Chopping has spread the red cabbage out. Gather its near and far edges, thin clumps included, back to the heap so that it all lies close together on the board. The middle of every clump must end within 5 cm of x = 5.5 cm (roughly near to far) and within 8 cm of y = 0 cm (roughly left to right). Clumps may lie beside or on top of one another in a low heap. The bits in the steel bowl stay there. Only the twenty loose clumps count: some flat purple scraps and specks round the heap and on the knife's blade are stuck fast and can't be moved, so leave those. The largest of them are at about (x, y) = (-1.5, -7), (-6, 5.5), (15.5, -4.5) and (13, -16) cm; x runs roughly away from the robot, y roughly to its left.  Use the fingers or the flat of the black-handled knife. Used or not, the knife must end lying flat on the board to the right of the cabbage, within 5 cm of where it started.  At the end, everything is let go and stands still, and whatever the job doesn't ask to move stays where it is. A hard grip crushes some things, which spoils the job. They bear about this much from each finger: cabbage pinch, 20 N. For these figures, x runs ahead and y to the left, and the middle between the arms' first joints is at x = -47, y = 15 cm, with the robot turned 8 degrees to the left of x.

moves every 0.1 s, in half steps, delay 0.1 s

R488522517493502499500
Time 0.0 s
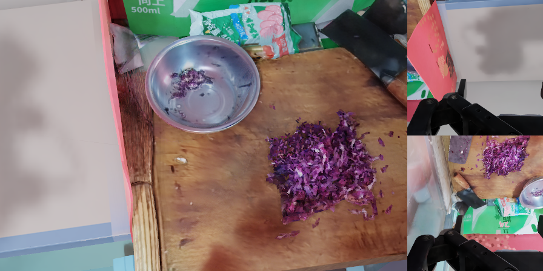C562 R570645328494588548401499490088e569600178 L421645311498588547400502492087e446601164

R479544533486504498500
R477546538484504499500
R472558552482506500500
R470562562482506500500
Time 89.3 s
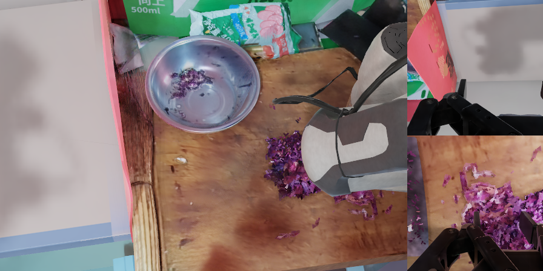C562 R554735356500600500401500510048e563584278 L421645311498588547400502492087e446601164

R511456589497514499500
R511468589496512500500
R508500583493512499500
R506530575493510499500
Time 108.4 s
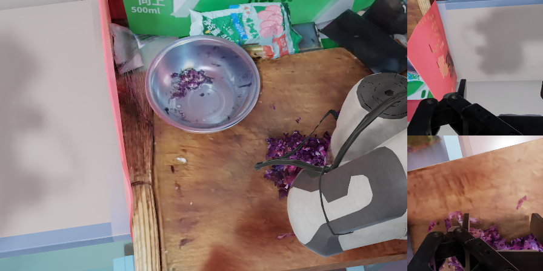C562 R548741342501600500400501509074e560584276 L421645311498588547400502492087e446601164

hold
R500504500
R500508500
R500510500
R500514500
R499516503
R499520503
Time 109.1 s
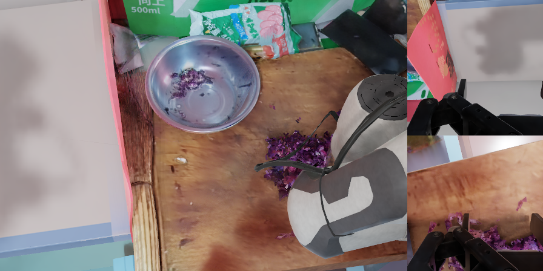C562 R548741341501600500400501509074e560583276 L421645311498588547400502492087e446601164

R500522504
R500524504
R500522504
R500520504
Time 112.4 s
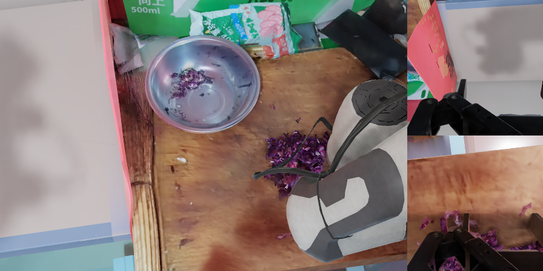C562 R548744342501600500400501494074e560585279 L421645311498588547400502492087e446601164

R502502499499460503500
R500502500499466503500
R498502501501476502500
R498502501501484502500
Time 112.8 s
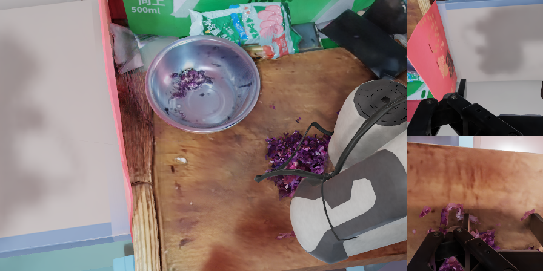C562 R548744341501600500403501477074e561585279 L421645311498588547400502492087e446601164

R498500501501490502500
R499498503499494503500
hold
hold
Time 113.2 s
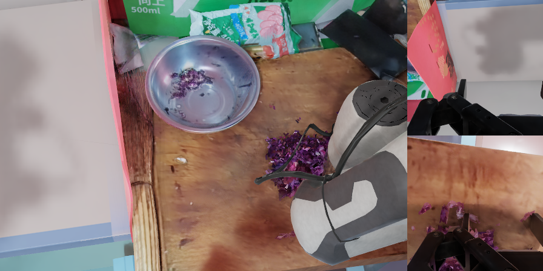C562 R548744341501600500404501474074e561585279 L421645311498588547400502492087e446601164

hold
hold
hold
hold
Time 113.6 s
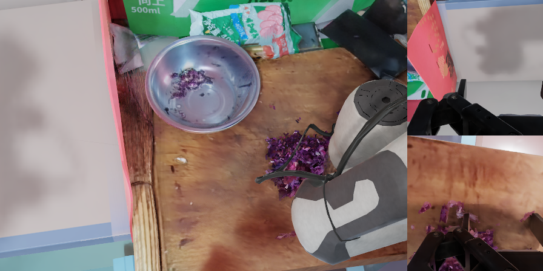C562 R548744341501600500404501472074e562585279 L421645311498588547400502492087e446601164

hold
hold
hold
hold
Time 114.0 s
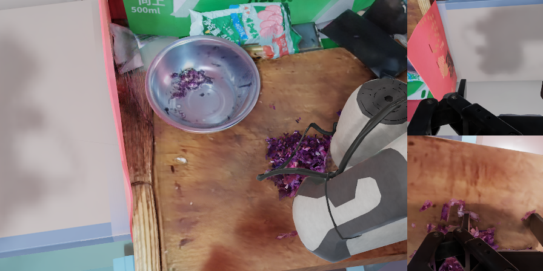C562 R548744342500600500404500472074e562585279 L421645311498588547400502492087e446601164

hold
hold
hold
R499476507500506500500
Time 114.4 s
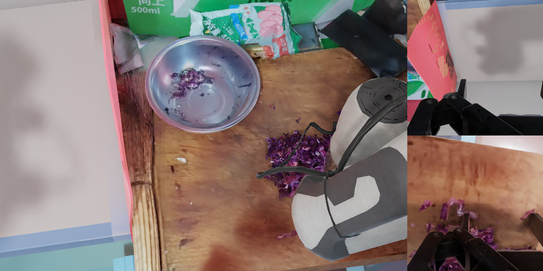C562 R548744342500600500404500472074e562585279 L421645311498588547400502492087e446601164

R497452517500512500500
R496424533502516499514
R497404544502518499514
R498390550502522499512
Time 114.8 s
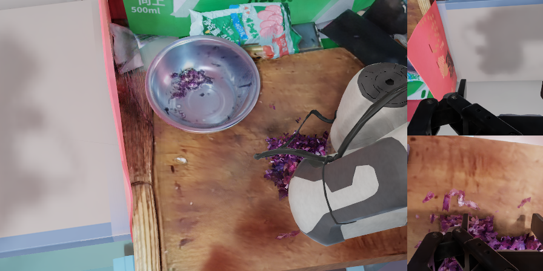C562 R548739345500600499403499476081e562584276 L421645311498588547400502492087e446601164

R498384550502524499500
R498384550502524499500
R498386550502524499500
R499388552502524499500
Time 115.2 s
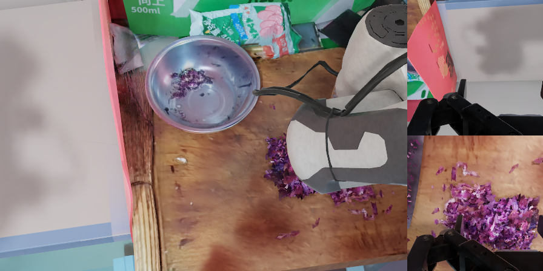C562 R547722353500600500401499485088e562579267 L421645311498588547400502492087e446601164

R498390555499526498500
R498408550499526498500
R500426545499526498500
R501460529500520500500
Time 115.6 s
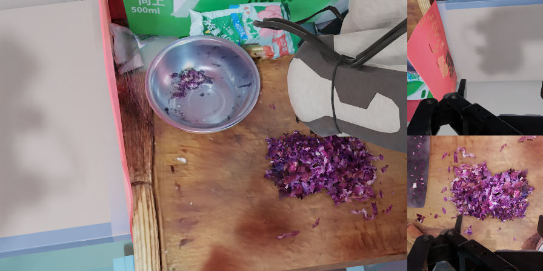C562 R546705361500600500400500495088e563577261 L421645311498588547400502492087e446601164

R502484517500514500500
R504500507499510498500
R506504504499508498500
R506504504499506498500
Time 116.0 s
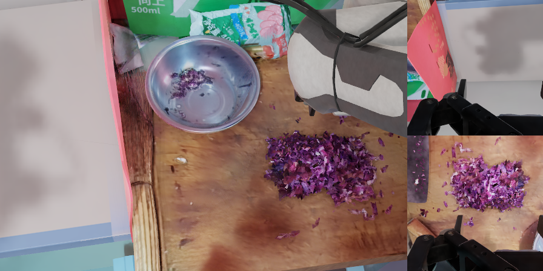C562 R546701363499600500400499500088e563577261 L421645311498588547400502492087e446601164

R504504504501506497500
R504504504
R504504504
R504504504
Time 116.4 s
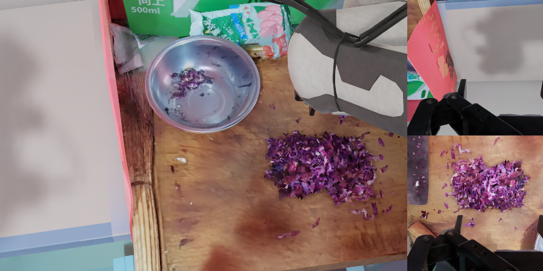C562 R546701363499600500400499503088e563577261 L421645311498588547400502492087e446601164

R504504504
R504504504
R504502504
R504502504
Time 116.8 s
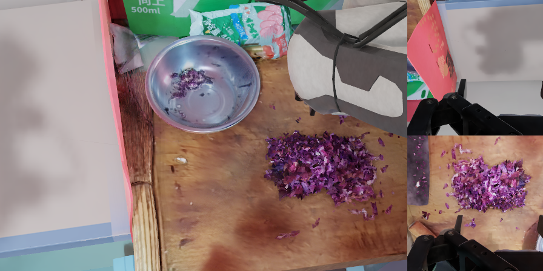C562 R546702363500600499400500503088e563577261 L421645311498588547400502492087e446601164

R502500504
hold
hold
hold
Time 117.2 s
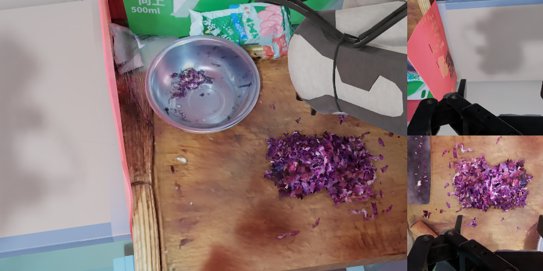C562 R547702364501600500400501503088e563577261 L421645311498588547400502492087e446601164

hold
hold
hold
hold
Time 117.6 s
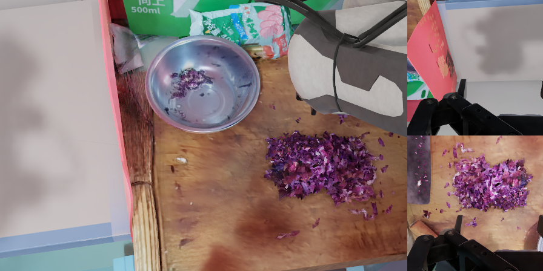C562 R547702364501600500400501503088e563577261 L421645311498588547400502492087e446601164

hold
hold
hold
hold
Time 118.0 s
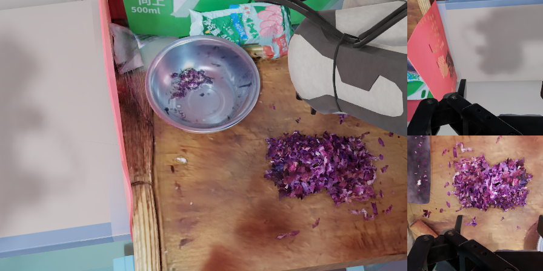C562 R547702364500600500400500503088e563577261 L421645311498588547400502492087e446601164

hold
hold
hold
hold
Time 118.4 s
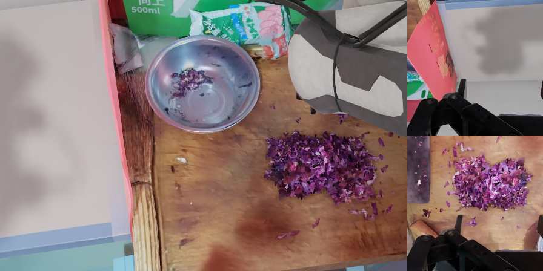C562 R547702364500600500400500503088e563577261 L421645311498588547400502492087e446601164

done
